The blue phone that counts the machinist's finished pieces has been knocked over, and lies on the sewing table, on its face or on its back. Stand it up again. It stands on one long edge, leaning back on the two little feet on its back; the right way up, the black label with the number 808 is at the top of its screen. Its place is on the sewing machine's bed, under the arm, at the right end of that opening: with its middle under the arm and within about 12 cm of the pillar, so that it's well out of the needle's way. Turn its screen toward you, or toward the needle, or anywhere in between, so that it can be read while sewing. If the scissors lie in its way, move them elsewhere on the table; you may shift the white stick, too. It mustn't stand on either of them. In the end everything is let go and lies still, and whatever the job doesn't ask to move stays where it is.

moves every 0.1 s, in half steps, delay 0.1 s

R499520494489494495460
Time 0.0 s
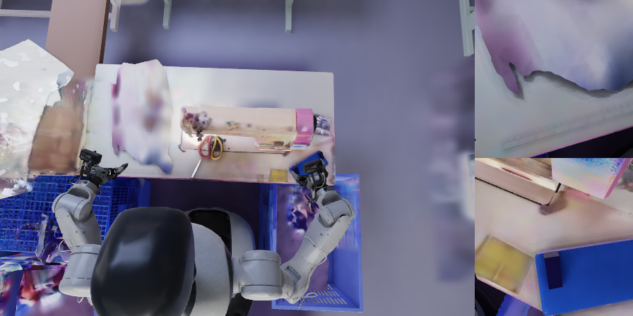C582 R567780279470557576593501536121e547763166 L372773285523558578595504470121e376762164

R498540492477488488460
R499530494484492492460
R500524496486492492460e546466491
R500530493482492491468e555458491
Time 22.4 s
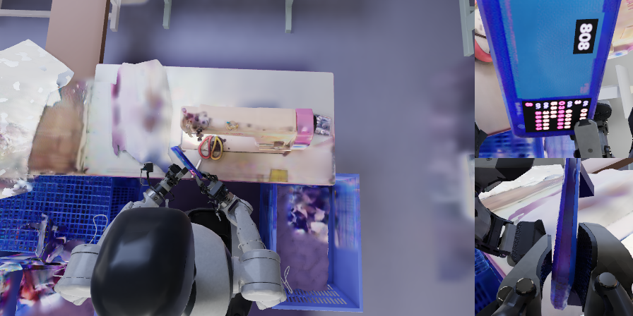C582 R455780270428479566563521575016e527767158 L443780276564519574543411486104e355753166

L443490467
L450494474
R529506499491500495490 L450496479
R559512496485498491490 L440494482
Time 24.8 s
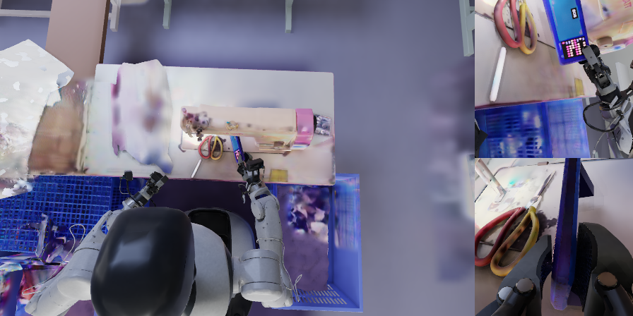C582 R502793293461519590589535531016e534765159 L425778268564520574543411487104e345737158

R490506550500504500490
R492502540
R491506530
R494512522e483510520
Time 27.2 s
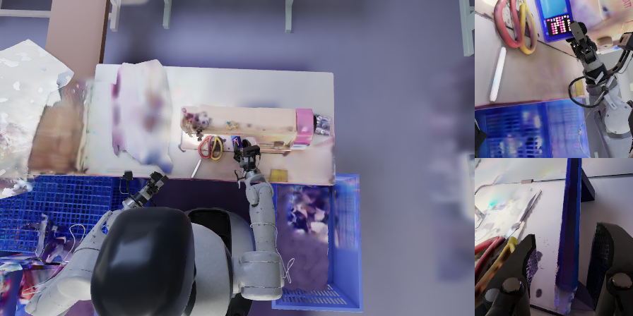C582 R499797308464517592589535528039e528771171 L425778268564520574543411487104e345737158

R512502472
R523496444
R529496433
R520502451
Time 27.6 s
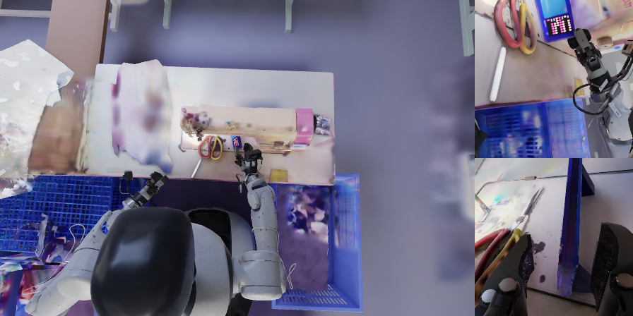C582 R501796301464517592589535528042e530769166 L425778268564520574543411487104e345737158

R521472450
R526438439
R520456456
R509492482
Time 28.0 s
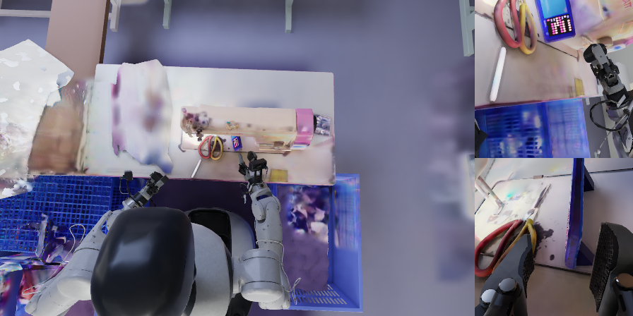C582 R505787292464517592589535528042e532764156 L425778268564520574543411487104e345737158

R505508496
R504508498
R504508498
R504508498
R504506498
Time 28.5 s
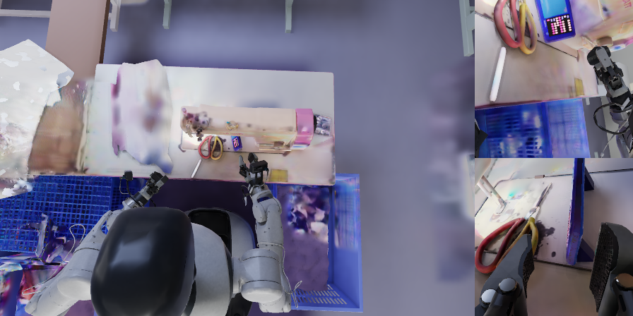C582 R505787290464518592589535528042e533763154 L425778268564520574543411487104e345737158

R501504498
hold
hold
hold
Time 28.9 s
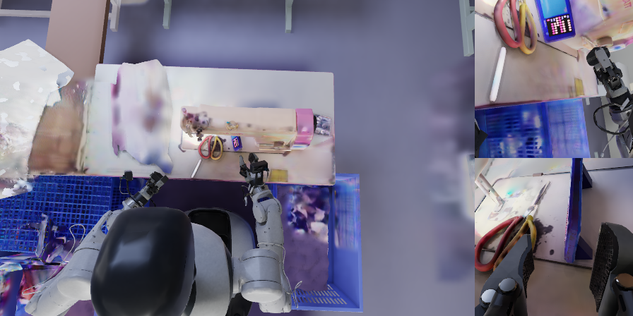C582 R506787290465518592590535528042e533763154 L425778268564520574543411487104e345737158

hold
hold
hold
hold
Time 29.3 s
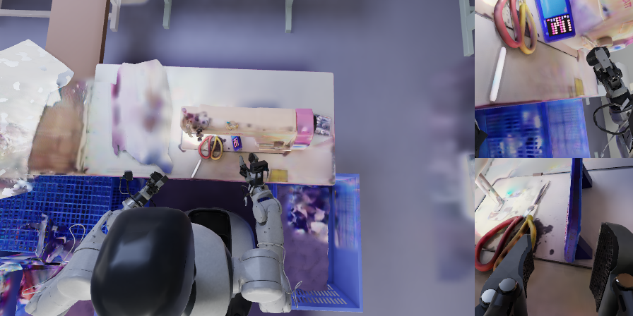C582 R506787290465518592590535528042e533763154 L425778268564520574543411487104e345737158

hold
hold
hold
hold
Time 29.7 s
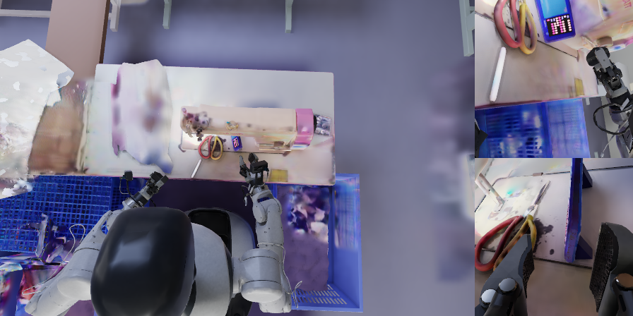C582 R506787290465518592590535528042e533763154 L425778268564520574543411487104e345737158

hold
hold
hold
hold
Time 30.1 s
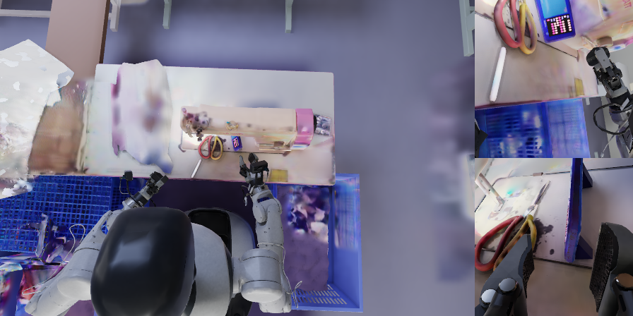C582 R506787290465518592590535528042e533763154 L425778268564520574543411487104e345737158

done
